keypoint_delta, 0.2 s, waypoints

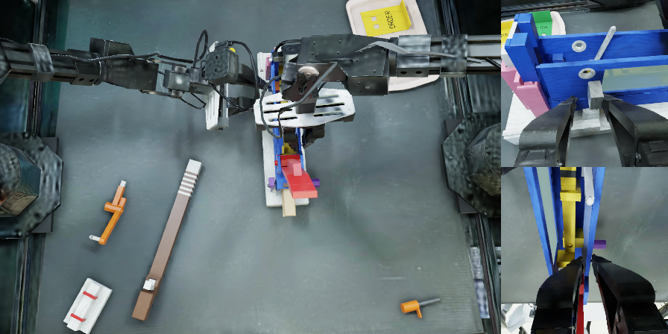R 78 749 228, 2 98 -19, 100 0 10, 5. L 21 783 330, 91 41 1, 0 3 -100, 21. Camera 874, -1 97 24, 100 1 0

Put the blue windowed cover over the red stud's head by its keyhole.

R500500500505500500495500499 L499502498500500502500500493
